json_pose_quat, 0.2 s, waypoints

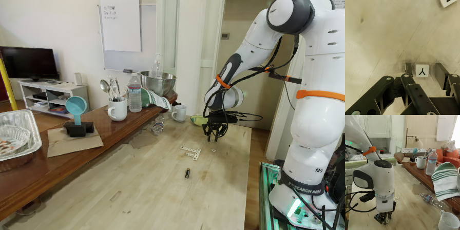R 345 -280 13, 0 0 -100, 88 47 0, 39. Camera 224 637 525, 34 -86 -39, -92 -39 4
{"arm": {"position": [0.345, -0.280, 0.013], "rotation": [0.001, -0.514, -0.858, 0.002], "gripper": 0.039}}

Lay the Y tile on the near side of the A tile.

{"arm": {"position": [0.344, -0.280, 0.014], "rotation": [0.001, -0.511, -0.860, 0.001], "gripper": 0.035}}
